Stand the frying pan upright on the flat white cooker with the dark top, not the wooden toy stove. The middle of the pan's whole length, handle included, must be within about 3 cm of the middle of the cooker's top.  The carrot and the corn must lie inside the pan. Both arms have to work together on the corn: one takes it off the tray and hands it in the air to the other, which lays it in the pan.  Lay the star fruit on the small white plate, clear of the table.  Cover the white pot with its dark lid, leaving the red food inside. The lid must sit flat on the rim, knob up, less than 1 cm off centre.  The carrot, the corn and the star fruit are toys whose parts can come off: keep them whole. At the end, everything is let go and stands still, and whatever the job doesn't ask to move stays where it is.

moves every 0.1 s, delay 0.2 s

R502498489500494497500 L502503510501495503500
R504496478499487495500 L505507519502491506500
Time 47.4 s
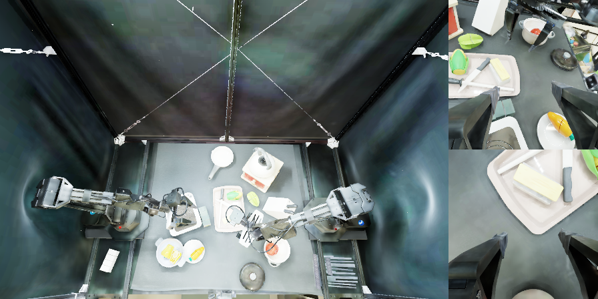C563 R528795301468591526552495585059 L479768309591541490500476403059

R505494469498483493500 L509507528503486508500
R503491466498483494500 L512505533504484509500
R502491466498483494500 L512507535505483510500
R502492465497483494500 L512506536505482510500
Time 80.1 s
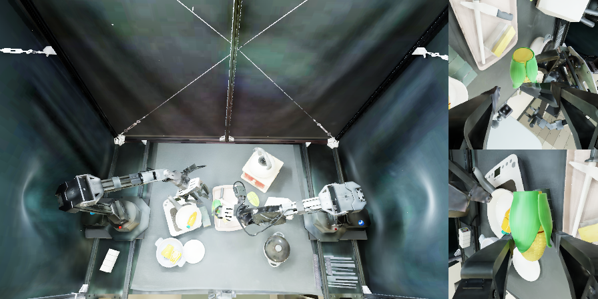C563 R499785314435571525575566506040 L488775325575560472564424506058

L521511491501500499500
L519507493
L516504495
L514502495
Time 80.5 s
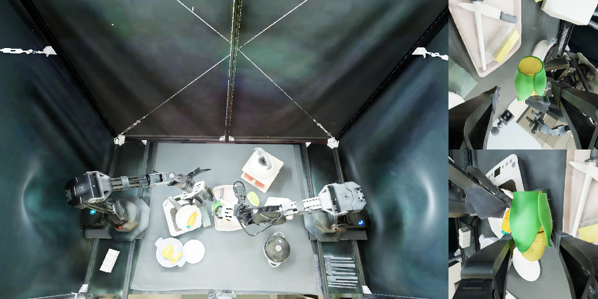C563 R499785314435571525575566506040 L493781323574561473565424507058

L512500496
L511500495
L511499496
L511499497501500499500
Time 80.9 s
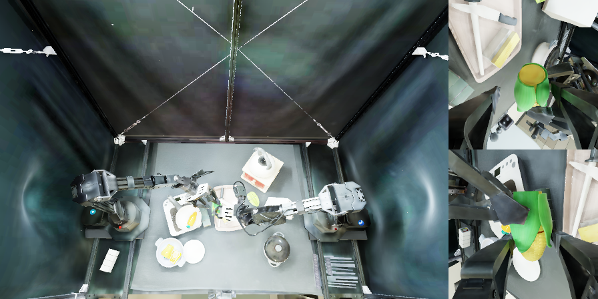C563 R499785314435571525575566506040 L497784322574561473565424507058

L511499496
L509498497
L506497498
L504495498
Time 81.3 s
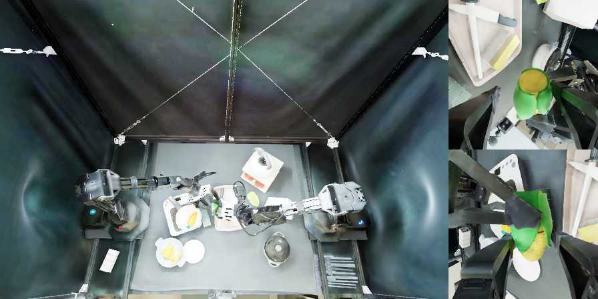C563 R499785314435571525575566506040 L499786321574562473565425507058

L504494498
L504494498
L504494498
L503495498
L502497499
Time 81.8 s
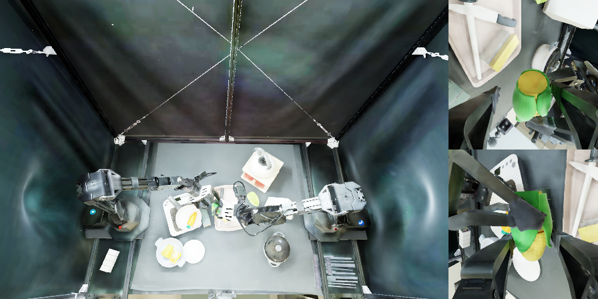C563 R499785314435571525575566506040 L500786321574561473565424507058

L501497500
L501497500500500499494
L501498500500500499494
L500499500500499499488
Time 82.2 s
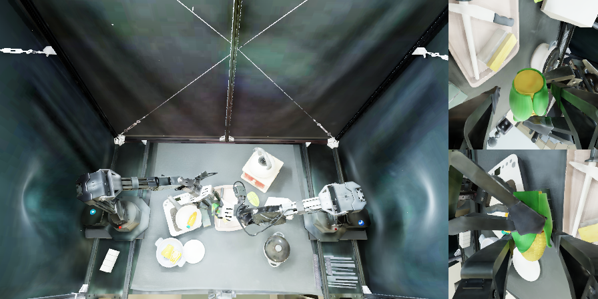C563 R499785314435571525575566506040 L500785320575561473565424506057

L500499500500500500488
L499499500500500500488
L499500500499500500488
L499501500499500500488
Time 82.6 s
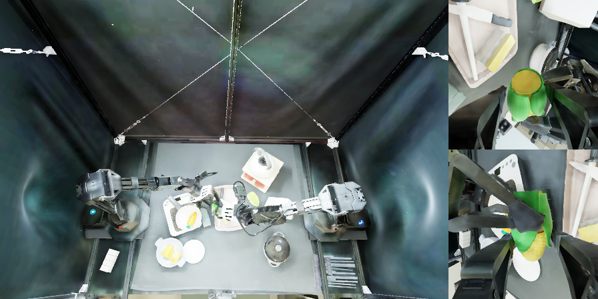C563 R499785314435571525575566506040 L501785321575561474564423506042

L499500500499499500488
L499501500499500500494
L499501500499500500494
L499501499500500500494
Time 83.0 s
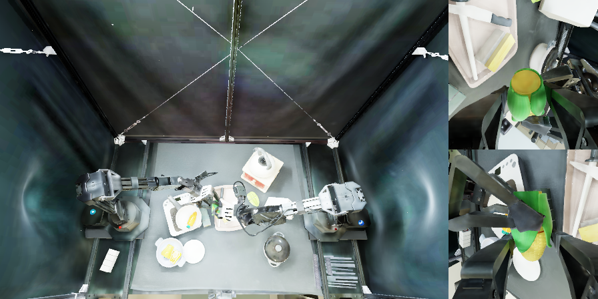C563 R499784314435571525575566506040 L501784321575560474564423506039

L500501500500499500504
hold
hold
hold
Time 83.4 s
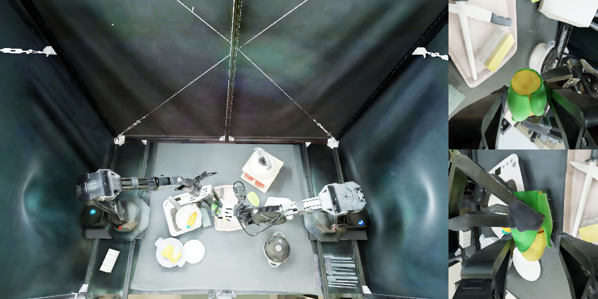C563 R499784314435571525575566506040 L501784320575560473563423507039

hold
R501500500499500499519
R500501499500500499519
R500499500500501500513
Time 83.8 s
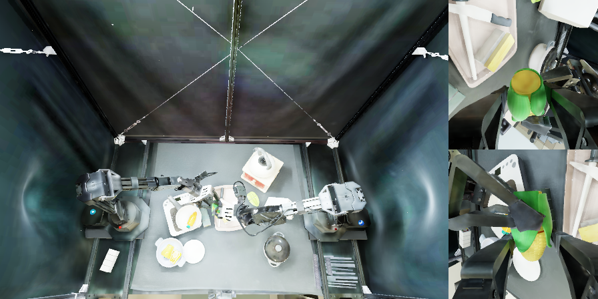C563 R499785314435572525575566506043 L501784321576560474563423507039

hold
hold
R499499499
R499499499
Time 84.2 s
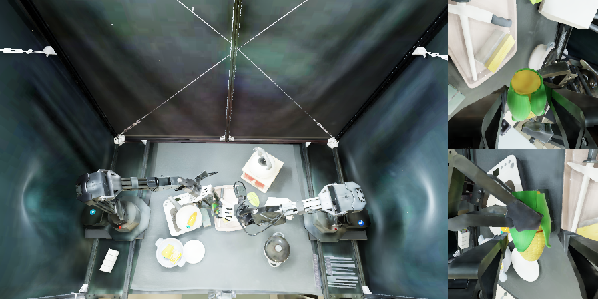C563 R500785315435572526575566506058 L501785321576560474563423507039

R507491496
R516483494
R526477493500499499500
R534480495500498497500
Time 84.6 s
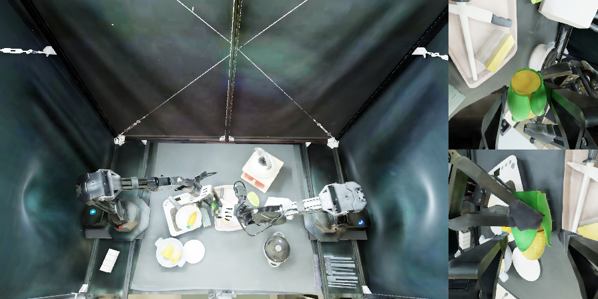C563 R500783314435572526575566505058 L501785321576560474564423507039

R533492502500497489500
R530502507500495482500
R525511511500495478500 L494500499503502505500
R519509516500496479500 L486501498506504510500
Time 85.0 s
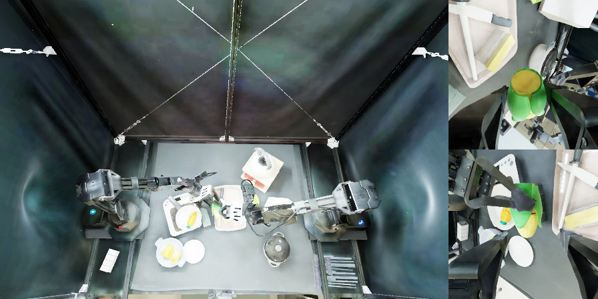C563 R510777313440576524579560510058 L501785321576560474564423507039

R517510517499497478500 L482498498510506514500
R516513517500496478500 L481496499512508515500
R516514517500496478500 L479498500514509516500
R515513516500496478500 L478498500514509517500
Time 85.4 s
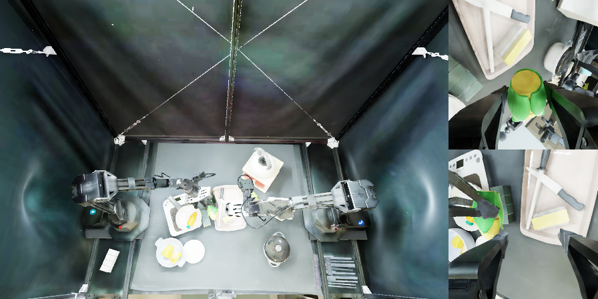C563 R516779317460589522591537518058 L495786319565572475575433501039

R516514516500496477500 L478498501514508517500
R516514517500496477500 L478498500514508517500
R516513517501496477500 L479497501514508517500
R516513517501496478500 L479496501513508517500
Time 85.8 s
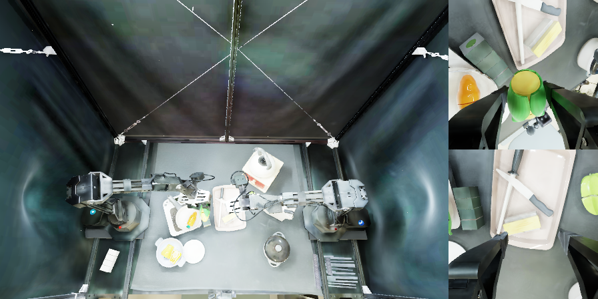C563 R522784322483596522596511525058 L485786318544588481587453485039

R516513517501496478500 L480497501513508517500
R516513517501496478500 L479498501513507518500
R516515518501495477500 L479500500512507518500
R515514517501495478500 L479503500512507519500
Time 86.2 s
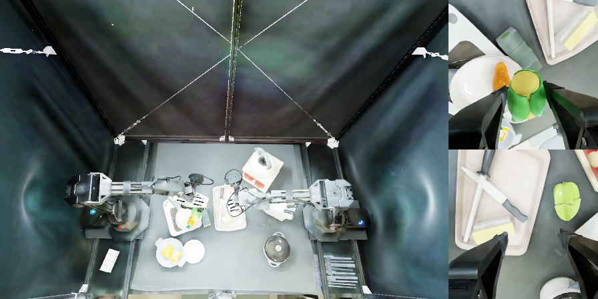C563 R527788327508597523593484533058 L477785317522597491593477472039

R514515517501496478500 L478509501509505513500
R513515516502496478500 L475515500506503507500
R511516514502496479500 L479523501503501503500
R509516513501496480500 L484527501
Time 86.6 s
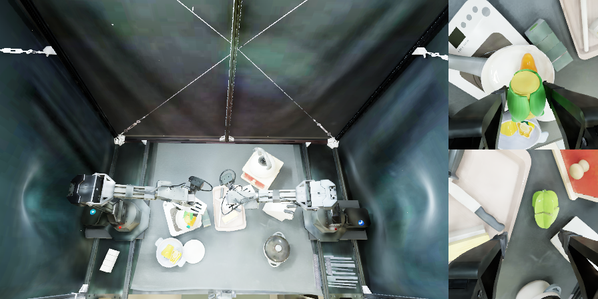C563 R531794332531591527583460539058 L469786316503600502593498463039

R506510509501498487500 L491525501
R504504506501500494500 L496521500
R502500505 L498514501
R502500504 L498509501
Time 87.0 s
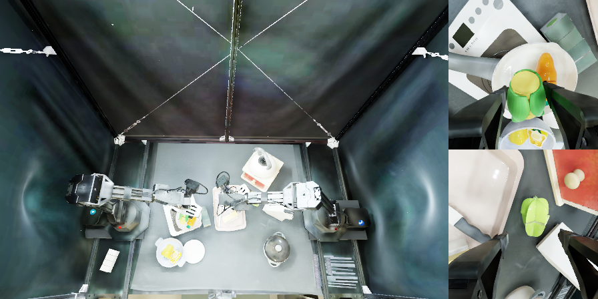C563 R534798335547583530571444543058 L464794316502600503593499462039

R502500503 L498506501
R502500503 L498506501
R502500503 L498506502
R502500503 L498505502
R501500502 L498504501500499502514
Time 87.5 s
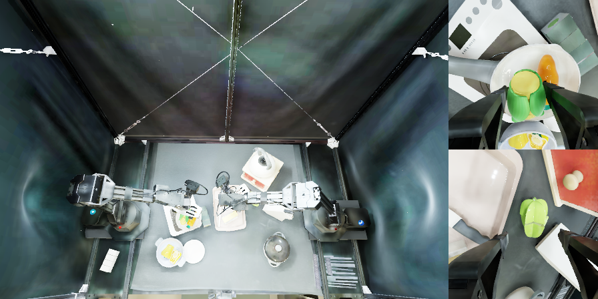C563 R534798335548582531570443543058 L464795316502600503593499462039

L499502500500499501511
L499501500500499500506
hold
hold
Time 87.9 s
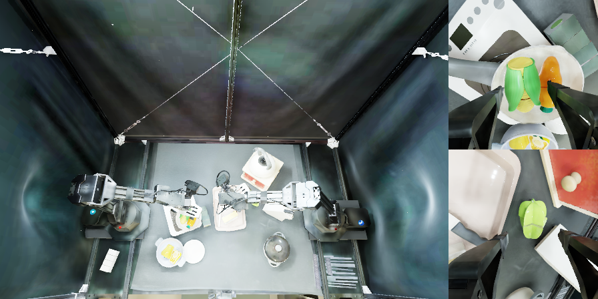C563 R534798336548582530571443542058 L464796316501600503593500463049

hold
hold
hold
L500488501
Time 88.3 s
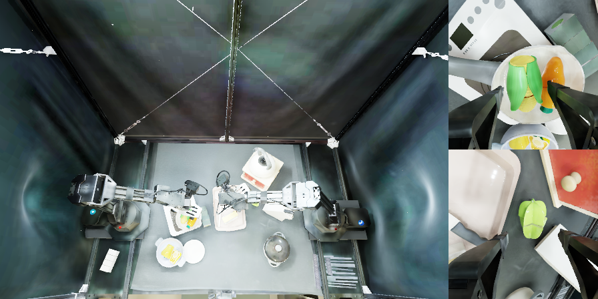C563 R534798336548582530571443542058 L463797316501600503593500463049

L500476501
L497464501500500500509
L495458501500501499509
L494461501500501498506
L492465502
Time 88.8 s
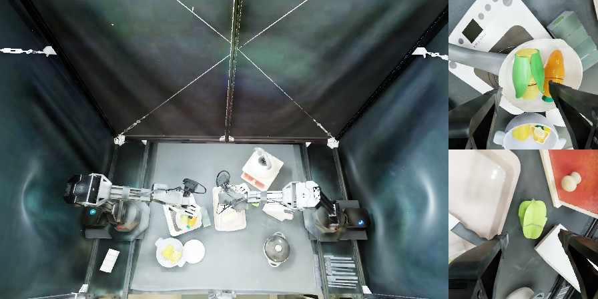C563 R534798336548582530571443542058 L461790316499600503593502464055

L489471503
L490475502
L493479503
L495482503
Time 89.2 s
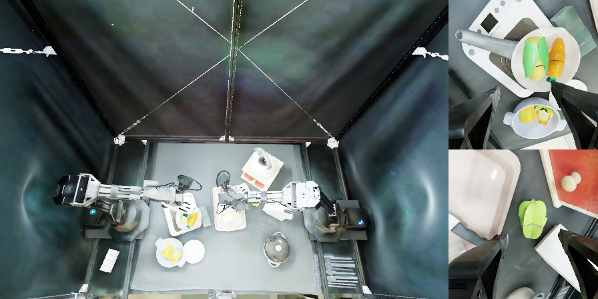C563 R534798336548582531571443542058 L457779316500600504593501463058

L499487502
L499489502
L500490502
L499489502
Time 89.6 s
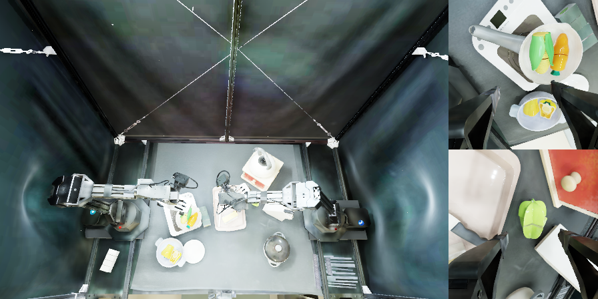C563 R534798336548582531571443542058 L454775317500600504593501463058

L499489502
L499488502
L500489502
L501491502
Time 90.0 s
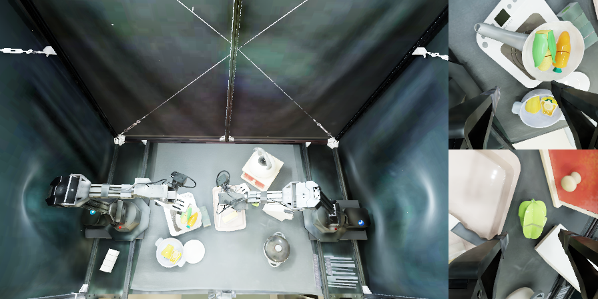C563 R534798336548582531571443542058 L452773317500600504593501463058

L503494502
L504495501
L504496502
L504495502
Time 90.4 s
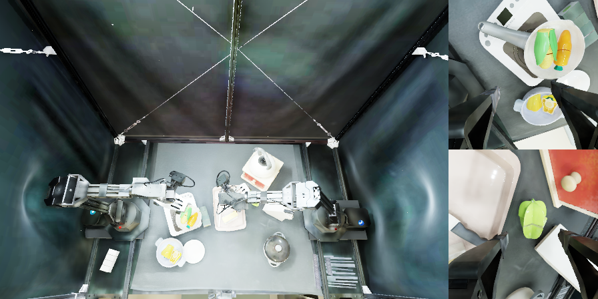C563 R534798336548582530571443542058 L451771317500600504593501463058

L504496502
L503497501
L502498500
hold
hold
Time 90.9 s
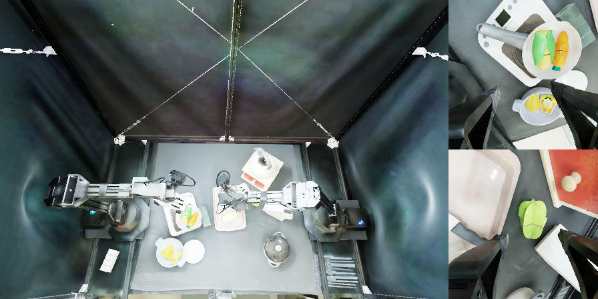C563 R534798336548582530571443542058 L452770317501600503593500463058

hold
hold
R502499499500500500485
R505498498500499500485
R508505501500499500492
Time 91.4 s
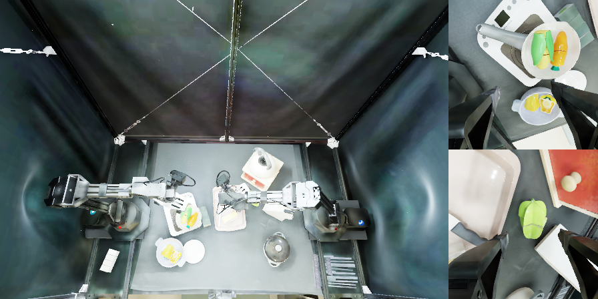C563 R534798336548582530571443542055 L452770317502600503593500463058

R510510503
R509511505
R509509507
R507507507
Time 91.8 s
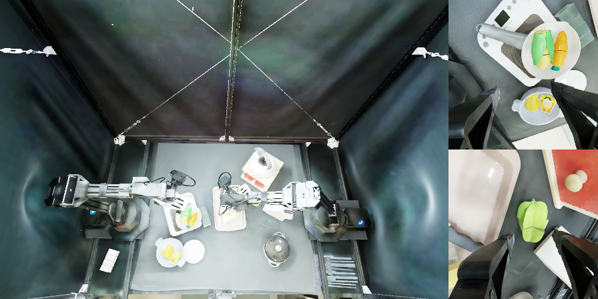C563 R537803336550581531569442543044 L452770317501600503593500463058

R506505506
R504502505
R504501505
R504501505
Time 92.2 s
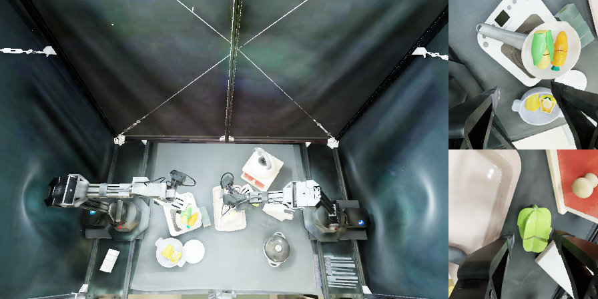C563 R540807338549581531569442543044 L452770317501600503593500463058

R504501505
R503501505
R502499504
R500497503
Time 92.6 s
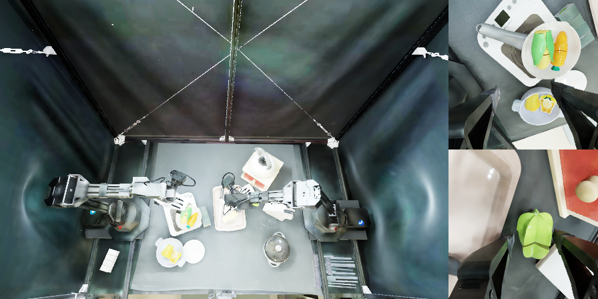C563 R541810339549581531569442543044 L452770317501600503593500463058

R500495503
R500495502
R499495502
R500497501
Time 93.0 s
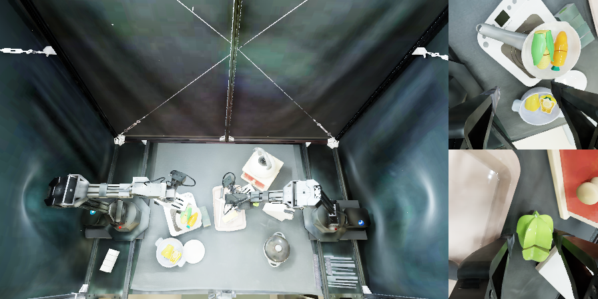C563 R542810339549582531569442543044 L452770317501600503593500463058

hold
hold
hold
R500500500500500500460
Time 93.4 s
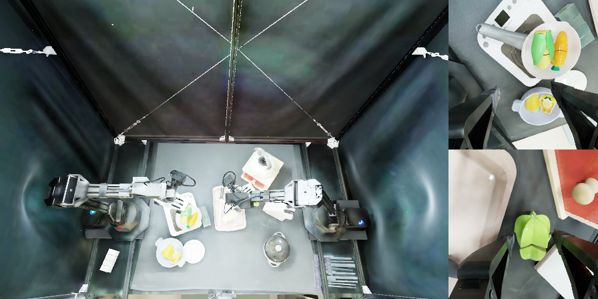C563 R542809339548582531570443543044 L452770317501600503593500463058

R500500500500500500460
R500500500500500500470
R501501499500500500472
R500501500500500500472
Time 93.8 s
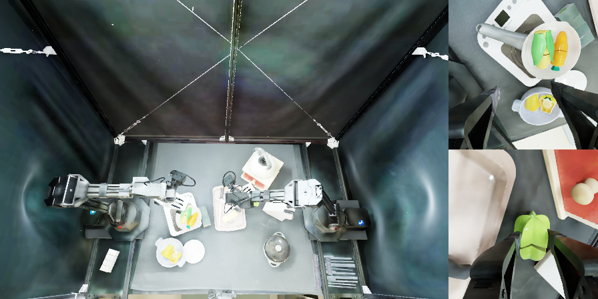C563 R542809340548582531570443543029 L452770317501600503593500463058

R500500499500500500473
R500500499
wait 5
R496489497
R491477495
R480465487
R472457480499500504490
R469464473498503510490
